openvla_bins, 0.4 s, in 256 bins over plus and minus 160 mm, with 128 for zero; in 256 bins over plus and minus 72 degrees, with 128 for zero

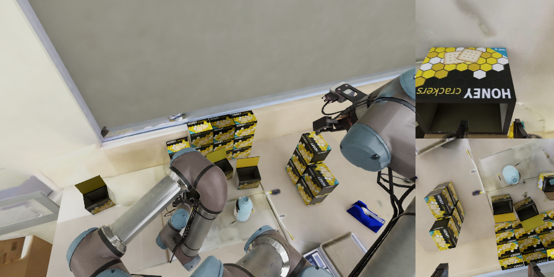R 370 -21 647, 4 21 98, -100 -3 5, 87. L -119 353 1257, 1 -2 100, -100 1 1, 53. Camera 1339, -1 -65 -76

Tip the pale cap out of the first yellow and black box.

128 128 128 128 128 128 255 120 129 168 128 128 128 115
